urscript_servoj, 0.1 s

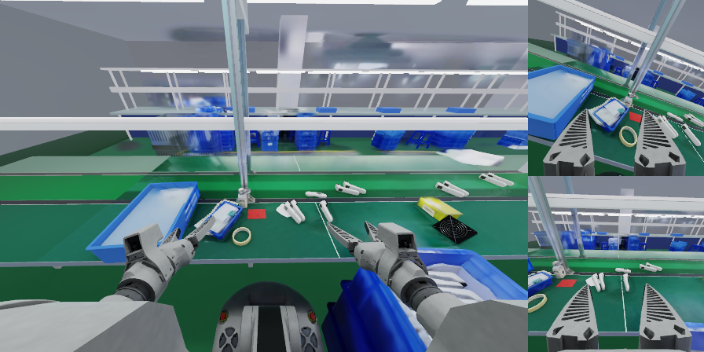R joints -142 3 10 -166 4 -25 7, 219 -264 226, 93 0 -37, 1 -100 3, 119. L joints 142 -18 -8 -168 -16 31 -12, 216 256 230, 93 0 -37, 12 -94 31, 119. Base. Camera -115 26 642, 84 0 -54, 0 -100 0
servoj([-2.4856, 0.0577, 0.1693, -2.8943, 0.0706, -0.4330, 0.1216]) # right
rq_move(2) # right
servoj([2.4800, -0.3192, -0.1452, -2.9321, -0.2771, 0.5399, -0.2068]) # left
rq_move(3) # left
set_base([0.000, 0.000, 0.0000])

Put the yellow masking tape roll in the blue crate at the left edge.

rq_move(3) # right
set_base([0.010, 0.000, 0.0008])
